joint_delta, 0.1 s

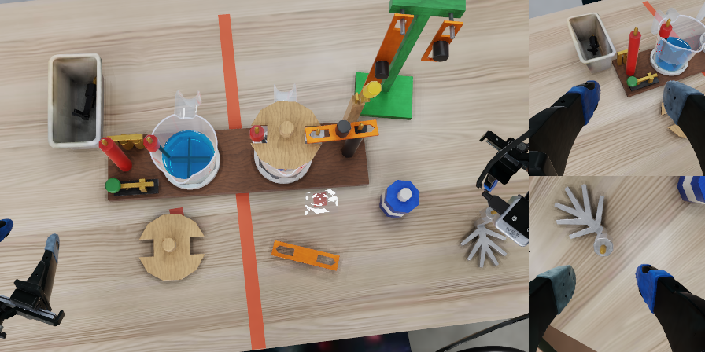R joints 42 65 -63 58 -76 34 68, 231 -355 106, -12 15 -98, 74 67 2, 45. L joints 46 -61 -8 103 -48 -14 -11, 259 238 190, 82 -41 -40, -45 -89 1, 50. Camera 132 -15 817, 24 -4 -97, -15 -99 0

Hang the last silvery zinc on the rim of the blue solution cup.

R530485426482530485466498 L501499500500500500500501
